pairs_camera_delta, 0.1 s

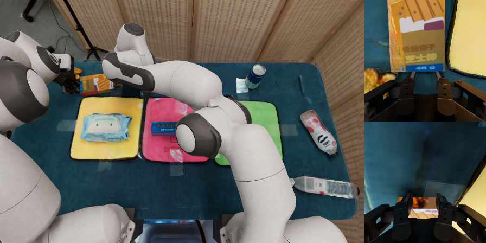R -305 -189 983, -44 38 82, 17 93 -34, 40. L -480 -155 965, 17 31 94, 16 93 -34, 28. Camera 880, 0 -34 -94

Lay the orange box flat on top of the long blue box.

R: position x=-7 y=+2 z=+2 rotation rx=-0.2 ry=+0.0 rz=-0.1 | L: position x=+3 y=+0 z=+0 rotation rx=-0.1 ry=-0.1 rz=-0.1
